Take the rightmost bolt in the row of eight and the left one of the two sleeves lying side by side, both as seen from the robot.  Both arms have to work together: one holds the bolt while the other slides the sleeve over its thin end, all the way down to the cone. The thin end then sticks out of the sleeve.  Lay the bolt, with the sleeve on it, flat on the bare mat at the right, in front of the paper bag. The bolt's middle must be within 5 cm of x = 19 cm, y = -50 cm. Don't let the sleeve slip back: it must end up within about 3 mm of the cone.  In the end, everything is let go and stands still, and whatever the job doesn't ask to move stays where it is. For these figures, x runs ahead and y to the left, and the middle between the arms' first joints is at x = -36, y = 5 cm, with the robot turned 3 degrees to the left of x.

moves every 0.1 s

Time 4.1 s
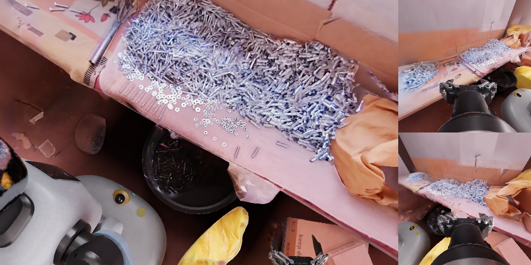C572 R561749259500558581600504496104e481730168 L325747406577552537542503409104e274721291

R496503506499501500493 L514504499499498501494
R493507513498502500493 L529508499498496502494
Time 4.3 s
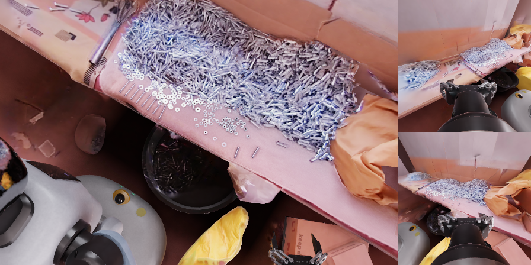C572 R561750261502559581600504495101e481729168 L327748407575553539545503411102e275721290

R490509516497501500495e496486492 L539510496497498502495
R492506511e497479490 L527506496e497488497
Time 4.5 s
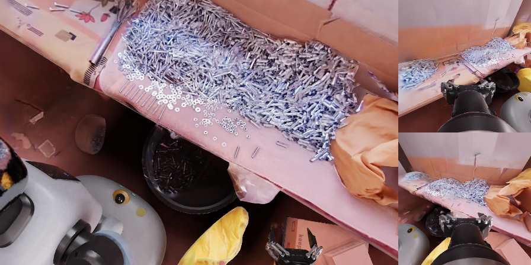C572 R559751264502560580600504494098e480727166 L335750406574555539546502411099e275721290

R491509509497500501494 L526506496499498502493e496485496
R491509513497501501494 L529511496498496504493
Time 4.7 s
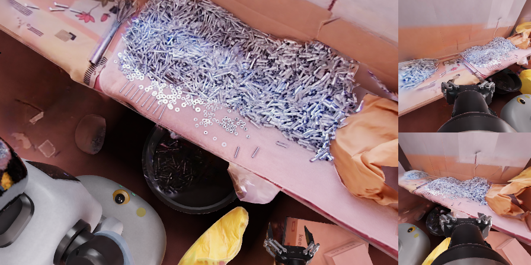C572 R558753266503562579600504493095e480725165 L339751406571557541549502413095e274718289

R489509516497501501495e499487495 L539511492497498503495
R492506511e499483494 L526507494e497487502
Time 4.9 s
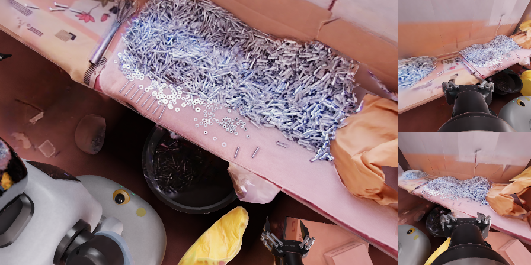C572 R556754269503563578600505492092e480723165 L346753405570558541550501414093e274718289

R491508510497501500493 L527505495498499501493e496483503
R492509513497502500493 L529511495497496503493
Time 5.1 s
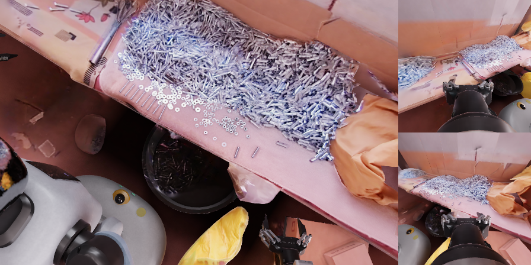C572 R555756271505564576599504490088e480721164 L350755405568560543553500415089e273715290

R488509516497501501495 L538512491497497503495
R492506511e503485497 L528506493e497487508
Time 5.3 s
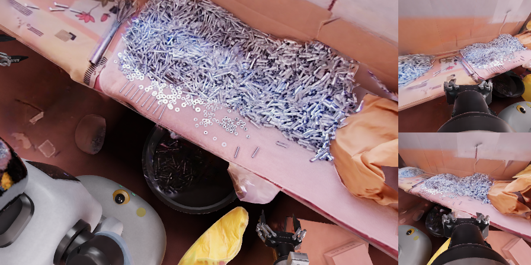C572 R553757274505565575599505489085e480720164 L357756404566561543555499417086e273714292

R492505512498500500493e504480496 L526507493498500502493e496480510
R492510512496501500494 L528511494498497503493
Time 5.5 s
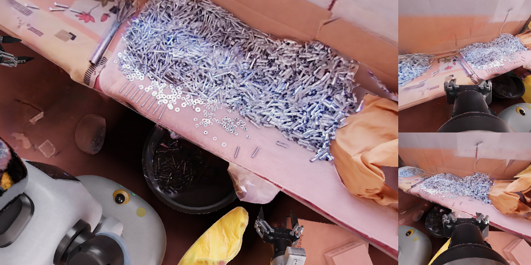C572 R553758276506567574599504488082e481717163 L362758404564563544557499418083e272710295

R489509516497501500500 L537512490497497503494
R491507511e505485499 L526509490498499502500e498478516
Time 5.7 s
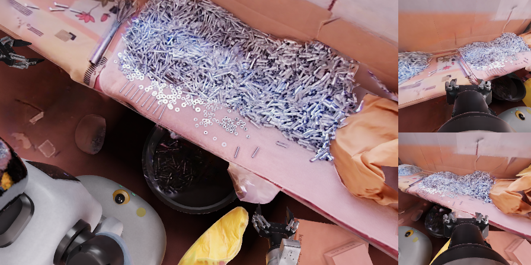C572 R551760279507568573599504487080e481716163 L369760402562564544559499419080e272706298

R491506512498500501493e507480498 L524509490498499502493
R492510511496501501493 L528511492497497502493
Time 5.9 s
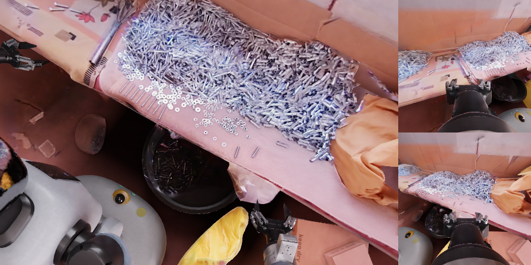C572 R550761282507569572599505486076e483713163 L373761401560566545561498421076e272703302

R490509516497501500495 L538512488497498502495e503488534
R492507511e507484500 L525508491498499502500e502486525
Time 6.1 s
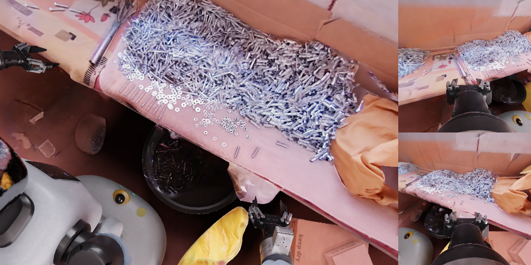C572 R548763285508570571599504485073e484711164 L380763399559567545563497422074e272701309

R491506512499500501493e509478501 L524508490498499502493
R492511511496501501493 L528510492498496503493
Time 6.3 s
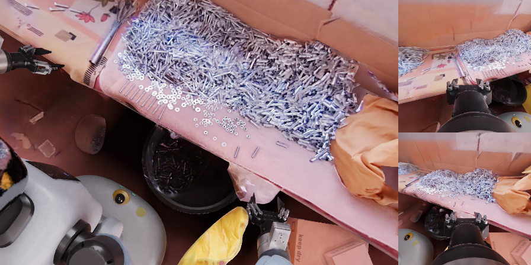C572 R547764287508571570599505484070e486708164 L384765398556569546565498424070e273700314

R489511514496501500495 L537512486497498503495
R491507511 L526507490
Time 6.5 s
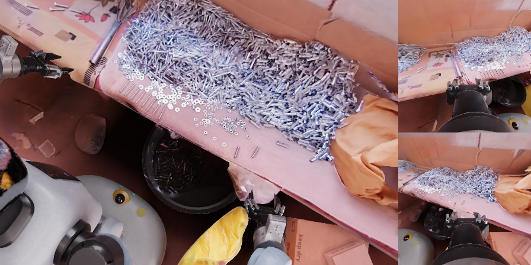C572 R545766289509573568598504483067e488706165 L391767395554571545566497425067e275699323

R491506511499500501493e511481504 L524506491499499501493
R492509513498501501493e515476506 L528509490498496502493e517494542
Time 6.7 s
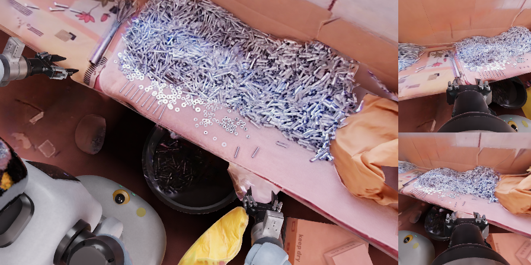C572 R544767292509573567598505482063e490704165 L395769395552572546569497427064e278699329

R490513513496501500495 L536511484497497502495
R492507509 L524508489
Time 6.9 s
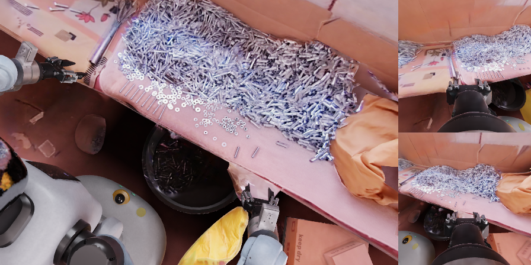C572 R543769294510575566598504481060e493701167 L402770392550573546570497429061e282698339

R491508510498500501493e512486507 L523508489498499502493
R492510513497501501493e517482510 L527511488498496502493
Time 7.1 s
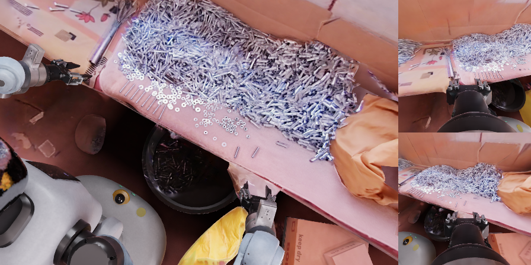C572 R542771297510576565598504479057e495699168 L406772390548575547572497431058e287698346

R490512514496501500495 L534512484497497502494
R493508509 L522510487497499502500
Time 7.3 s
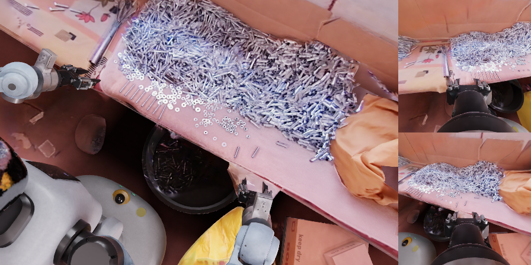C572 R540773299511577563598504478054e499697170 L413774387546576546574496432055e294699355

R491508510498500501493 L522508490498499502493
R492510512498501501494e516487513 L525511489498496502493
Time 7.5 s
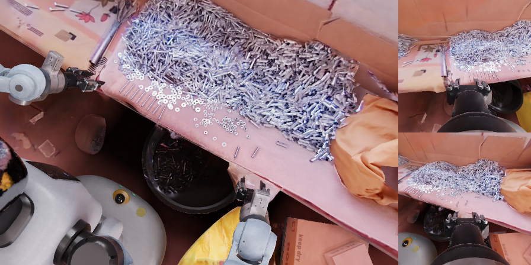C572 R539774301511578562597504477050e501697172 L417776385544578546575497434051e300699361

R490511515497501500500e519486515 L532512484498497502495
R493510508497501500500 L521509489498498502500
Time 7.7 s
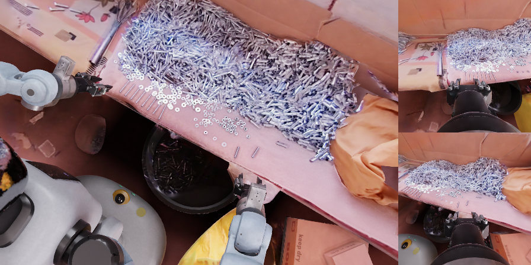C572 R538777304512579560597503476048e505694175 L423778382541579545577497436048e309700368

R492508510498500501493 L521509489498498502493
R493511511498501500493 L525510487498496502493
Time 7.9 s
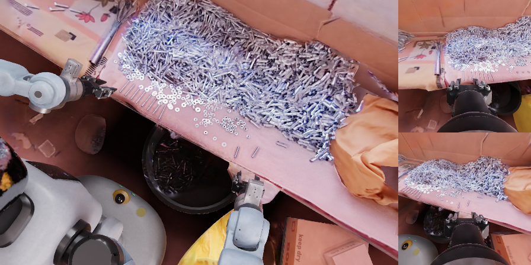C572 R537778306512580559597503475045e507694177 L427780380539580545578497438045e316701372

R490513513497501500495 L531512482497496502495e555497528
R492509508 L521508489498498502500e539492518
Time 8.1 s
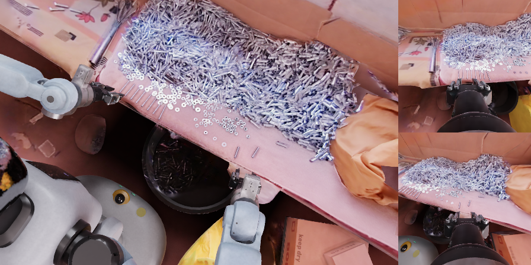C572 R535780309513581557597503475042e510694180 L433782376537582544580496440042e326701377

R492509509498501501493 L520506492500498502493
R493512511497502501493 L524510487498496502493
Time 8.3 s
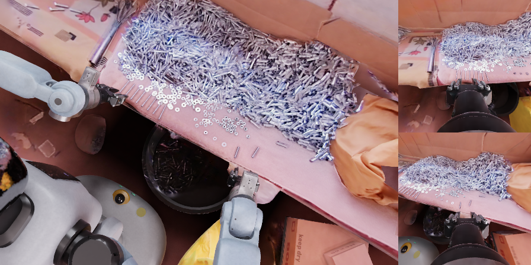C572 R534782311513582556596503473038e512695182 L437783374535583545581497442039e334701380

R490513514497501501495 L530513480497496502495
R494509508 L520508489499497502500e541488508
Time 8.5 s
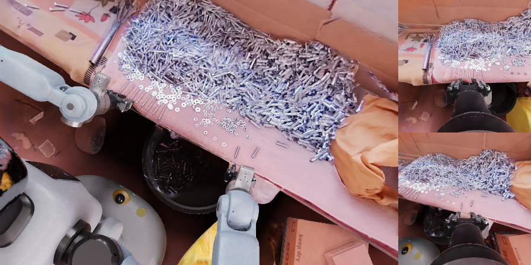C572 R532784313513583554596503472035e516695186 L442786370532584544583497444036e344701382

R495509508498501500493 L520508487498498502493e541482506
R495512510497502500493 L523508488499496502493
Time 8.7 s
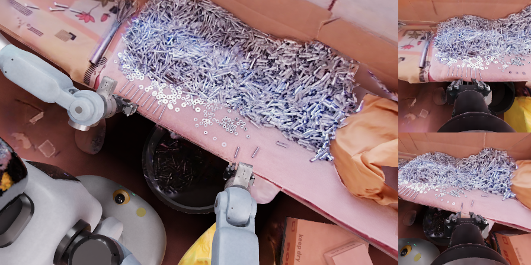C572 R532786315514584553596502471032e518695189 L446788367530585543584498446033e353699383

R491514512497501501495 L527510484499496502495
R494511507 L519508488498497502500e537489499
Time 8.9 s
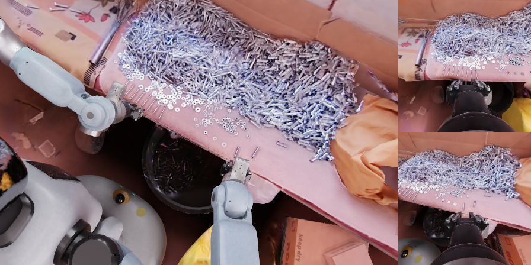C572 R530788318514585552596502470029e521696192 L451790363528586542585498448030e362699383

R496510505498501500493 L516506489498498501492e532484498
R497509505498501500494 L515503494501498501493
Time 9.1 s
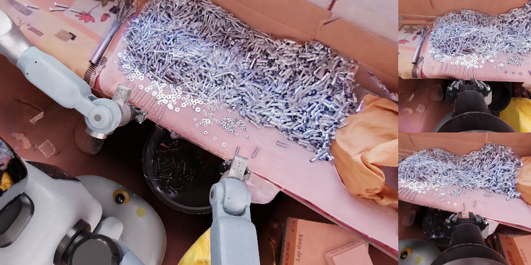C572 R529790319514585550595502470025e522696195 L454791361526587542586498449026e368696383

R496508505 L513505492500498501495
R498507503499501500500 L510505493
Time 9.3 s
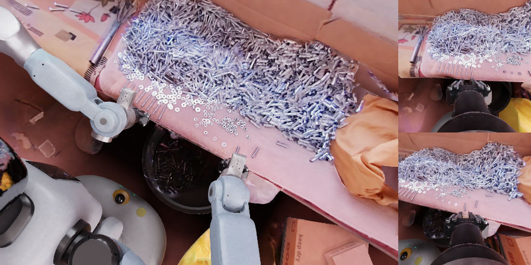C572 R529791320515585550595502469023e523696197 L456792359525587542587499450024e373696382

R498507502 L509504494499498501500e518492497
R497506503 L508504494e516490497
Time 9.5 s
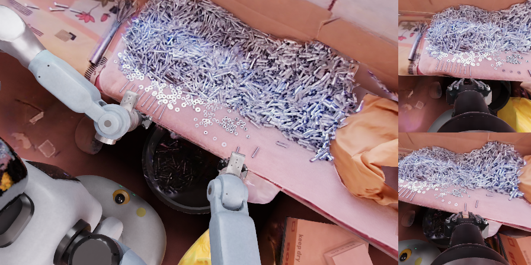C572 R528792321515586550595502469023e524696198 L458793357524588541587499451024e376696382

R498505501499501501500 L507501499
R498504501 L504502498500499500500
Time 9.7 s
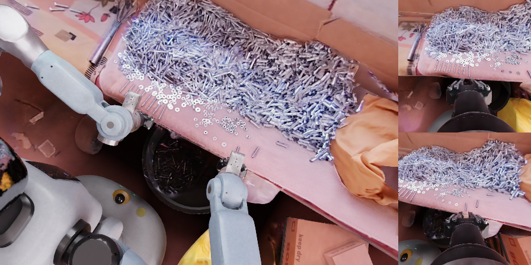C572 R528793321515586549595502468023e525696199 L459793357524588542587499452024e378695381

R499504501 L505502497
R499504501499500500500 L505502497499499501500
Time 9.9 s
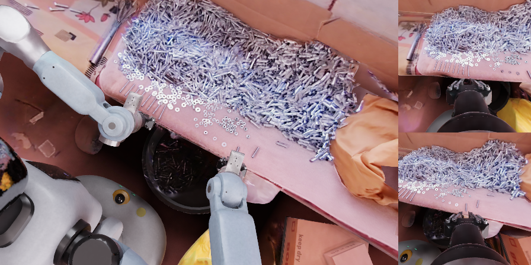C572 R528793322515586549595502468023e525696200 L460793356523588542588499452024e379695381

R499504500 L505502496
R499503500 L504501498
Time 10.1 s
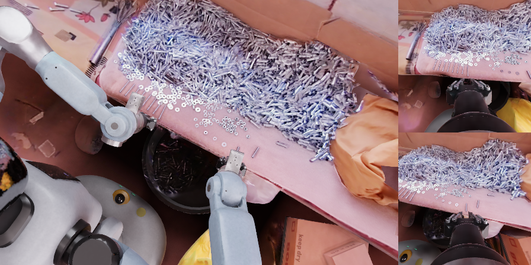C572 R528793322515586549595502468023e525696200 L461794356523588541588499452024e380695381

R499503499
R499502499
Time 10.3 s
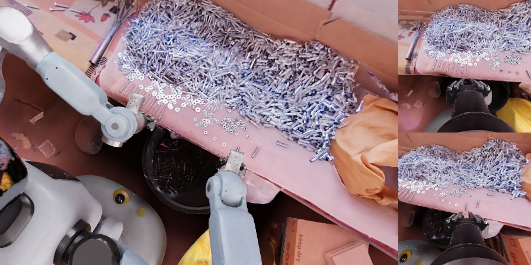C572 R528794322515586549595502468023e526697201 L461794356523588541588499452024e381696381

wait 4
R505511509499501500500 L504510506
R511520519 L508520513500499500500
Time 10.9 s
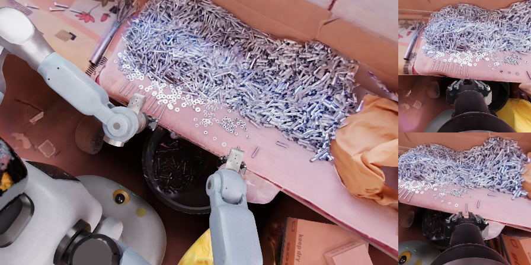C572 R529796325515586548595502468023e527697204 L462796357523588541588499453024e381697381

R512526517500502500500 L506527513
R510526510 L504525509500498500500
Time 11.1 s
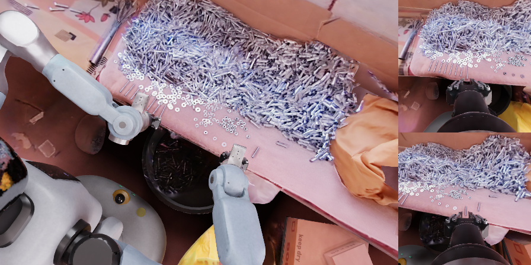C572 R531801328516586548594502466023e530698210 L464801359523588541589499454024e382700380

R506522505 L501520505
R504513502e505496514 L501513503
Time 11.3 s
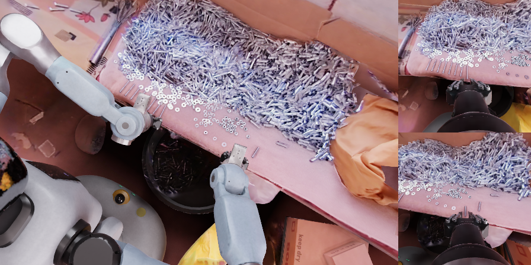C572 R532806329516586548594502466023e531698213 L464805360522588541589499455024e382702380

R502509500e504494510 L500510501
R502504501 L500507500
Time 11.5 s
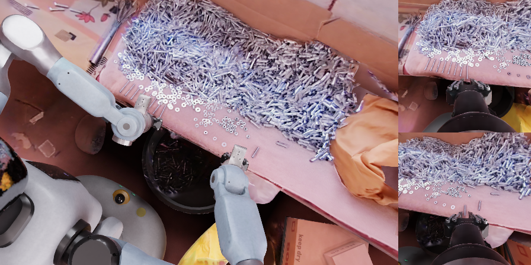C572 R532807329516586548594502466023e532697214 L464806360522588541589499455024e383703380

R500503501 L499505500
R500502500499501500477 L500502501500500500477
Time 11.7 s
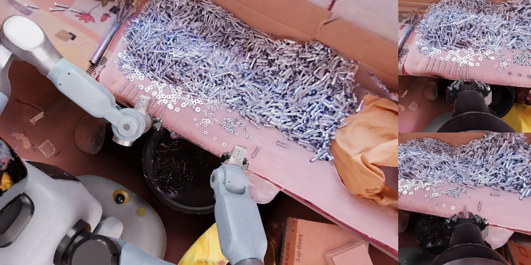C572 R532807330516586548594502466018e532697215 L464807360522588541589499455019e383703380

R500502499499500500477 L500501501500500500477
R501501498500500500487 L501500500500501500487
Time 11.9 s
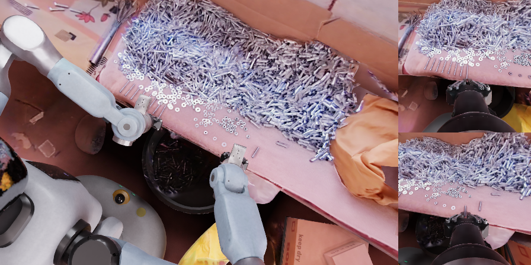C572 R532807330516586548594502466010e532697215 L464807360522588541589499455008e383703380

R501501498500500500492 L500500500500501500494
R501501498500500500492 L500500500500500500494
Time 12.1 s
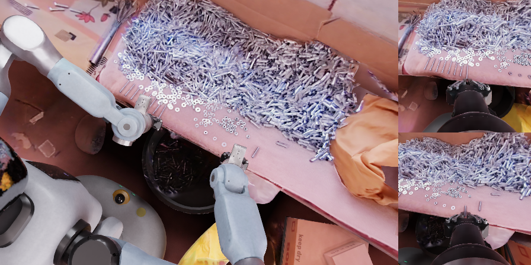C572 R532807330516586548594502466010e532697215 L464807360522588541589499455008e383703380

R500501499500500500492 L500500500500500500494
R500489498 L500488500
R500476498 L500475500
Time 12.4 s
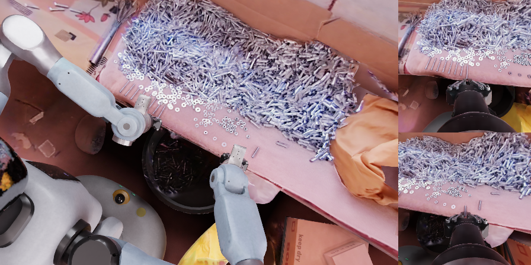C572 R531805328515587547594502466010e531697214 L464805360521589541589499455008e383702380

R502479502 L502479501
R501490504 L502492502
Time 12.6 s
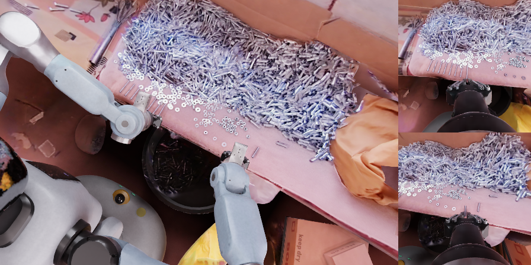C572 R532802329516587548594502466010e531696212 L465801360522588541589499455008e382700380

R501498501
hold
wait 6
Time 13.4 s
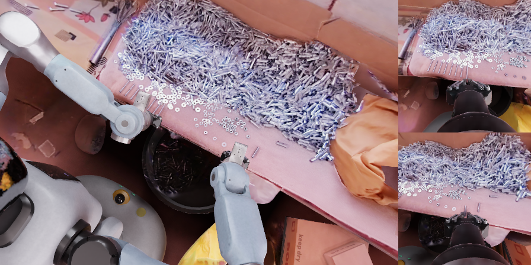C572 R532802329516587548594502466009e531696212 L464801360522588541589499455008e382700380

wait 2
R498497501501497500492 L502496500505507502494
R496494503502494500492 L505492501510513503494
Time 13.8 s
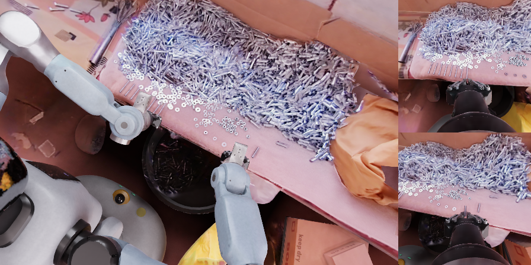C572 R531801329514586549595502469009e530696211 L465800361523587544586503449008e384698380

R495493504503492500492 L507491499512516504494
R494493504503492501492 L506491500512516504494
